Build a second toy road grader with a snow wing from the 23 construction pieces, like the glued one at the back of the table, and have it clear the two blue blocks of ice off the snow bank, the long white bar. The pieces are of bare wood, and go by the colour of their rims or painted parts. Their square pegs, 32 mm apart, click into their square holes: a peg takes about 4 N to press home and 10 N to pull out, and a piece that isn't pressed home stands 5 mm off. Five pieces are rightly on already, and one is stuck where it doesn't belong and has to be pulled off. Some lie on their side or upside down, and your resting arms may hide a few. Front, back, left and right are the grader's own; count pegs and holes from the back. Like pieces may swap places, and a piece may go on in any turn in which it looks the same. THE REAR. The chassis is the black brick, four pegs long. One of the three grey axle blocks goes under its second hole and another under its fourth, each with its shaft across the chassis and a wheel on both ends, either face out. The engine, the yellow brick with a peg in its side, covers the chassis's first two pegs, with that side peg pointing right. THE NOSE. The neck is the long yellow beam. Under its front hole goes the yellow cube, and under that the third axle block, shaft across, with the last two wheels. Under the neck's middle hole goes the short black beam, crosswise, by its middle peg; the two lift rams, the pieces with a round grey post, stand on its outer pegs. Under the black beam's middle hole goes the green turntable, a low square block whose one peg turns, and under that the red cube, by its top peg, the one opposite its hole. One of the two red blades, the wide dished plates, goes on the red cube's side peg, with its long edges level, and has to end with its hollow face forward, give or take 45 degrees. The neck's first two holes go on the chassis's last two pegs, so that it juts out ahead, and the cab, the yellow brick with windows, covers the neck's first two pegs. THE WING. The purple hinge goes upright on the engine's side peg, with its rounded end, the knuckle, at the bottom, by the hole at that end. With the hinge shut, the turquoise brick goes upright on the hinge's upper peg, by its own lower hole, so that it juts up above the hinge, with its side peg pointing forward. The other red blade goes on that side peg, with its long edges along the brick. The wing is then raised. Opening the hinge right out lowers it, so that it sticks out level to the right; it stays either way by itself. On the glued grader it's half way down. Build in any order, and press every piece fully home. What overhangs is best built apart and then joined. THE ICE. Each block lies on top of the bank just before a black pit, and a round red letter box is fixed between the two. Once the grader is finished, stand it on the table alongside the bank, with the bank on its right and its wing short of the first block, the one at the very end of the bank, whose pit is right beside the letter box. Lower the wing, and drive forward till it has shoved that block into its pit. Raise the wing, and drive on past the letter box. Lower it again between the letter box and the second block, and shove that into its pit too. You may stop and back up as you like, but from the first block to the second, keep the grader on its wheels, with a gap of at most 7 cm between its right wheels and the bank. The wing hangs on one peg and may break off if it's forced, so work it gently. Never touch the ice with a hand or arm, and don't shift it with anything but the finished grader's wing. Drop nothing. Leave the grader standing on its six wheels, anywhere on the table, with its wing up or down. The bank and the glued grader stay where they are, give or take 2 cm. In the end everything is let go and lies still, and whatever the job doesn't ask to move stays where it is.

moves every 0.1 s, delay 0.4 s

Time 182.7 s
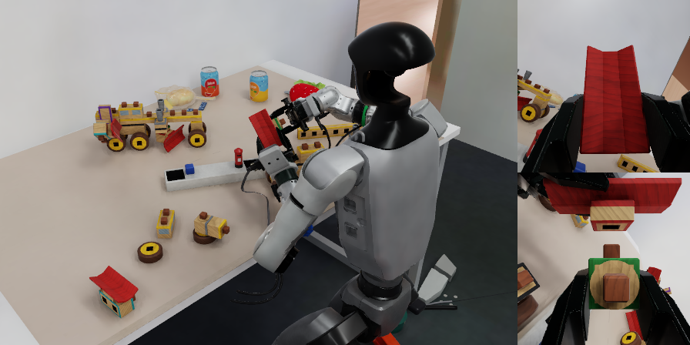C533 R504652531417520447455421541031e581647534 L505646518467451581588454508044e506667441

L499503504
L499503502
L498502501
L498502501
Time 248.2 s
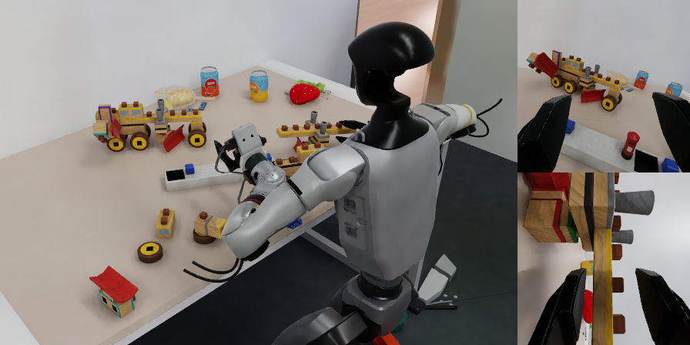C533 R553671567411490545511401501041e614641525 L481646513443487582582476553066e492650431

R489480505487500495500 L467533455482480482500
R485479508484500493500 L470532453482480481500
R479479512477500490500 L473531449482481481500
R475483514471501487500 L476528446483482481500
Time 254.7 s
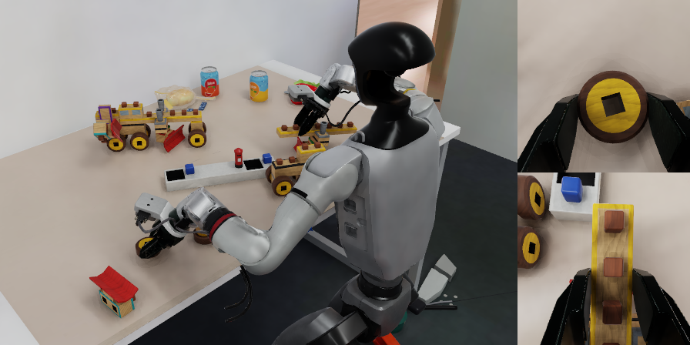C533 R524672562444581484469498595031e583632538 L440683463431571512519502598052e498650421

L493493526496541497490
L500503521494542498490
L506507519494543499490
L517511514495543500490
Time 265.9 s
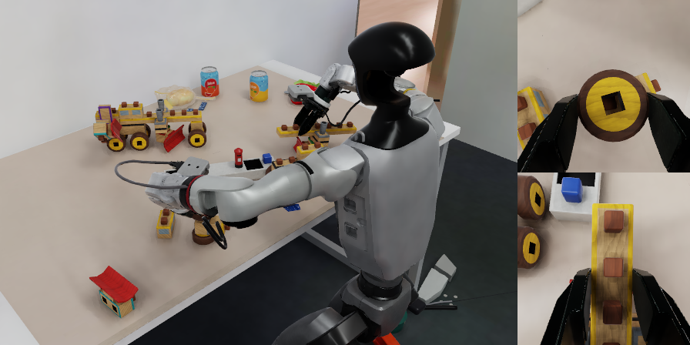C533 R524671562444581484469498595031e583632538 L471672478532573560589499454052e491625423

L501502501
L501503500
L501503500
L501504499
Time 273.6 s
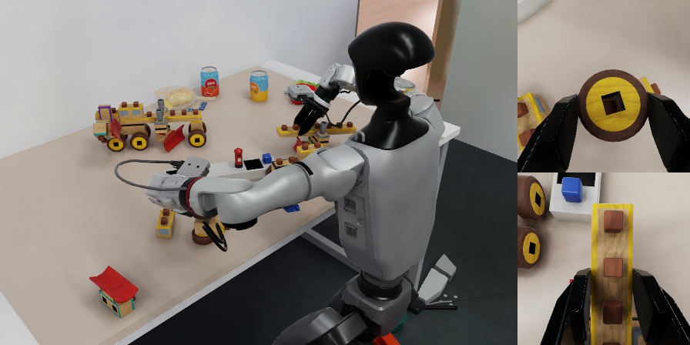C533 R524671562444581484469498595031e583632538 L471672478533571561588499453052e491626423

L501504499
L500504499
L501505499
L501505499
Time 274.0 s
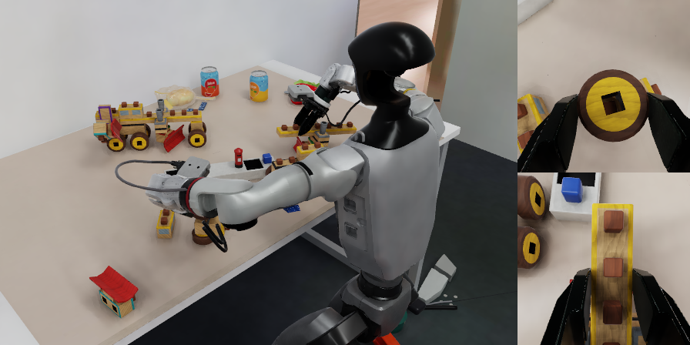C533 R524671562444581484469498595031e583632538 L472672479534571562588500452052e491626423

L500505498
L500504498
L500504498
L500504498
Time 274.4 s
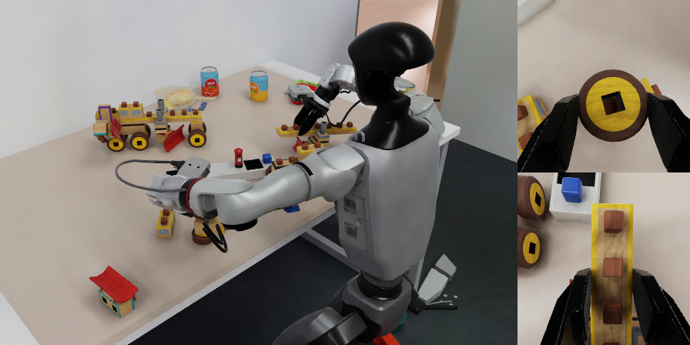C533 R524671562444581484469498595031e583632538 L472672479534571562588500452052e491626423

L501504498
L501504499
L501504499
L500504498
L500504498
L500499499
L500494499
L500493499
L501493500
L501493502
L501494503
L500496503
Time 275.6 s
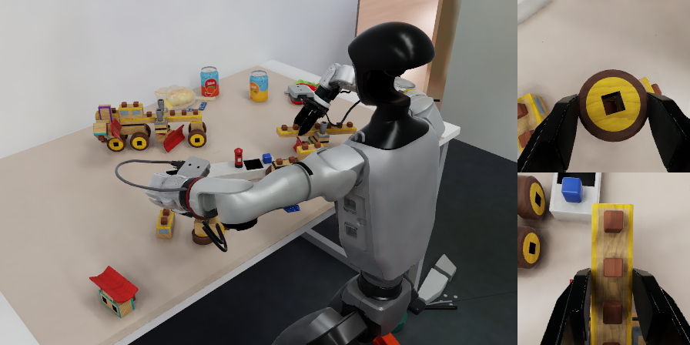C533 R524671562444581484469498595031e583632538 L471672478533572561588500453052e491626423

L500498503
L500499503
L501499502
L500499501
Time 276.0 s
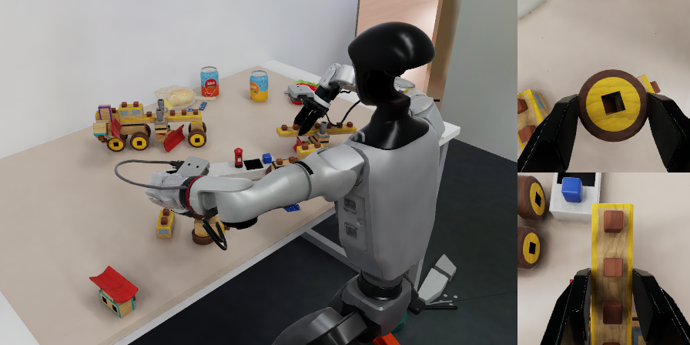C533 R524671562444581484469498595031e583632538 L471672478533573560588499453052e491625423

L500500501
L500500501
L500501500
L500502500
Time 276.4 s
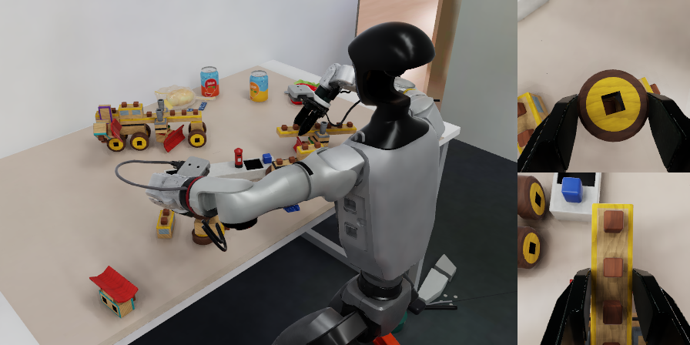C533 R524671562444581484469498595031e583632538 L472672478534572561588499453052e491626423

L501502500
L501503500
L501504500
L500504499
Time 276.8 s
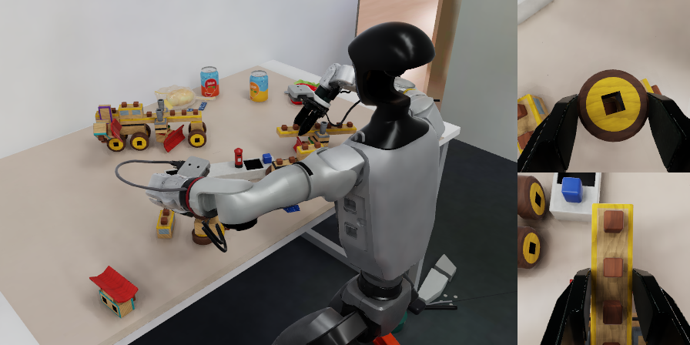C533 R524671562444581484469498595031e583632538 L472672479534571562588499453052e491626423

L500504499
L500504499
L501504499
L501504499
L501504499
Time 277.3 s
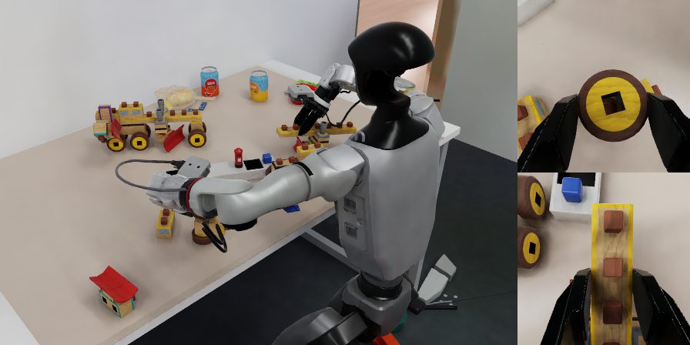C533 R524671562444581484469498595031e583632538 L472672479534571562588500452052e491626423

L500504499
L500504499
L500504499
L501504499
L501504499
L501504499
L500504499
L500499499
L501495499
L501493499
L501493499
L501493500
L500495500502500499490
L500497501
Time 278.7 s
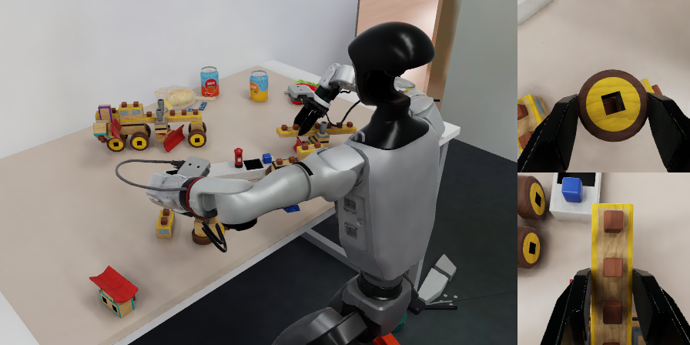C533 R524671562444581484469498595031e583632538 L471672479533572561588500453052e491626423

L500498502
L500499502
L500499502
L500500501
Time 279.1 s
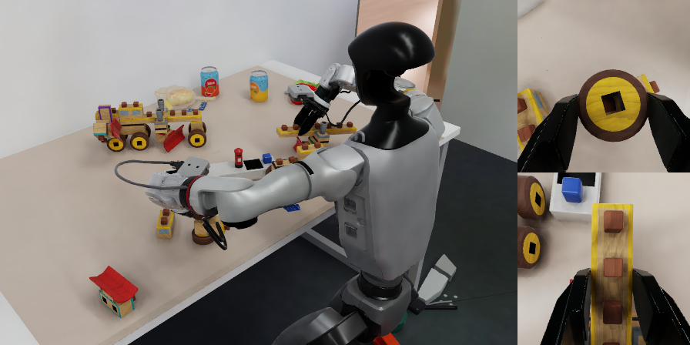C533 R524671562444581484469498595031e583632538 L471672478533572560588499453052e491625423

hold
L501501501
L501501500
L501502500
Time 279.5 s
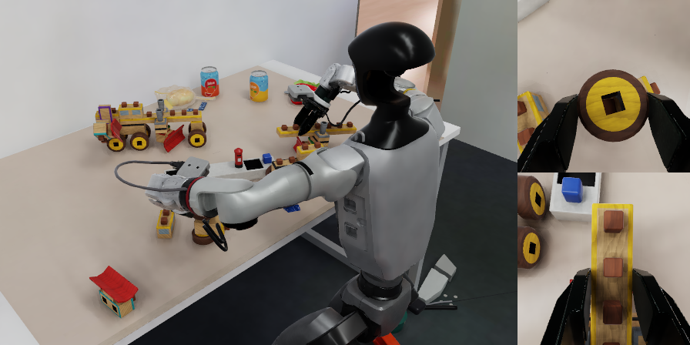C533 R524671562444581484469498595031e583632538 L471672478534571561588499453052e491626423

L501503500
L501503500
L501504499
L501504499
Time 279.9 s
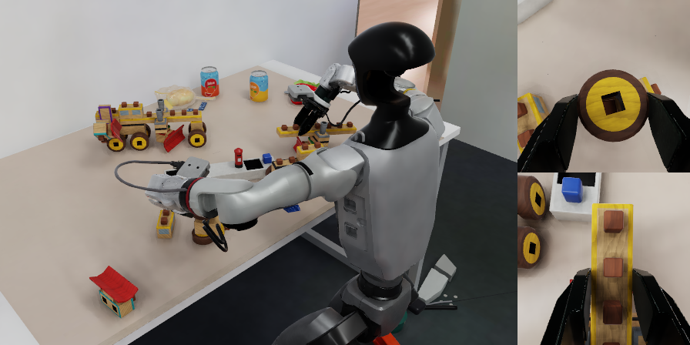C533 R524671562444581484469498595031e583632538 L471672479534571562588500453052e491626423

L501504499
L501504499
L501504499
L501504499
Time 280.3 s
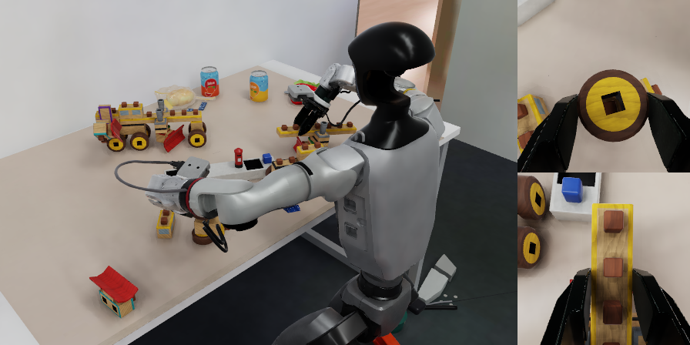C533 R524671562444581484469498595031e583632538 L472672479534571562588500452052e491626423

L501504499
L501504499
L501504499
L501504499
L501504499
L501504499
L501504499
L501504499
L501499499
L501495499
L501494499
L500493500
L499494502
L499494503
L499497503
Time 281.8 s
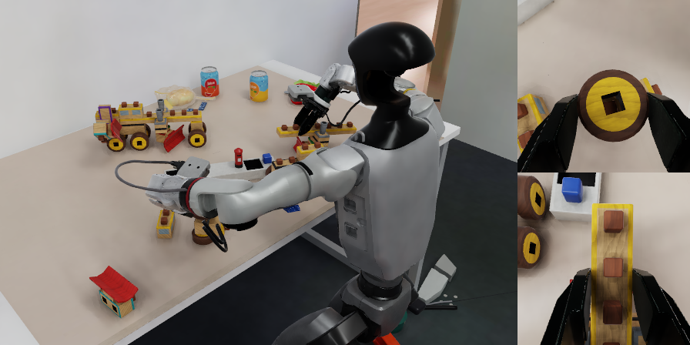C533 R524671562444581484469498595031e583632538 L471672478533571562588500453052e491626423

L499499502
L499499502
L499499501
L500499501
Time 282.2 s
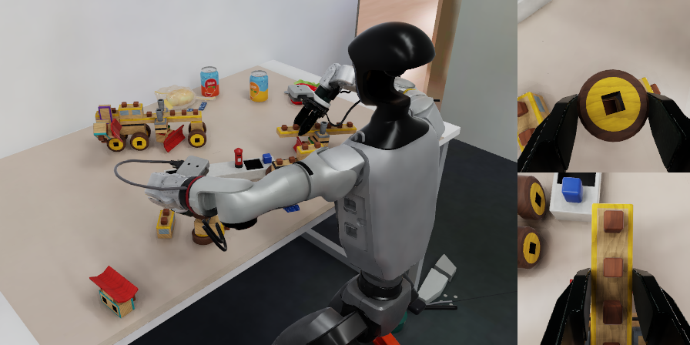C533 R524671562444581484469498595031e583632538 L471671478534571561588499453052e491626423

L500500501
hold
L500501500
L500502500
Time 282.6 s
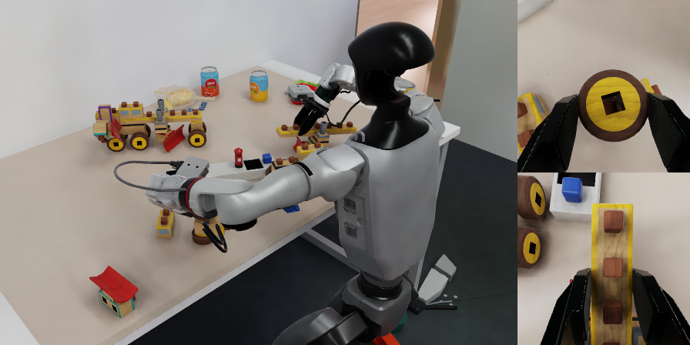C533 R524671562444581484469498595031e583632538 L471672479534571562588498453052e491626423

L500503500
L500504500
L500504500
L500504499
